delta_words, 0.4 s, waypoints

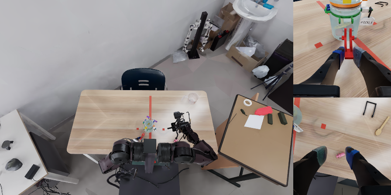R 220 1154 449, -9 91 41, 97 0 23, 30. L -40 1274 390, 52 25 82, 84 0 -54, 13. Camera 1337, 0 86 51, 100 0 0

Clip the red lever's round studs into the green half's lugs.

R right 0 tipaway 0 close 1 L away 4 tipleft 1 close 13
